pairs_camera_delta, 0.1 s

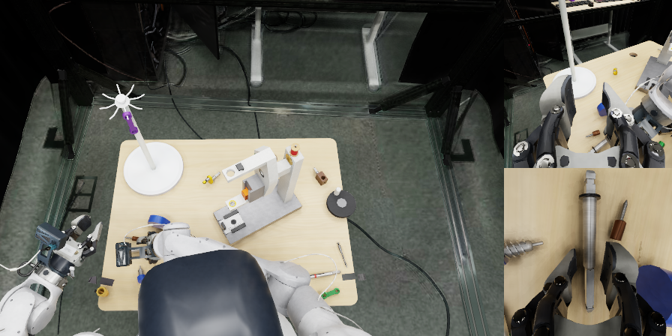R -343 259 1246, -58 23 78, -11 -97 20, 29. L -409 140 1011, 46 -77 45, 89 42 -19, 32. Camera 1255, 2 -44 -90

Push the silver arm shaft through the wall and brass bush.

R: position x=+0 y=-1 z=+1 rotation rx=+0.1 ry=+0.1 rz=+0.2 grip=-3 | L: rotation rx=+0.1 ry=+0.1 rz=+0.0 grip=+1
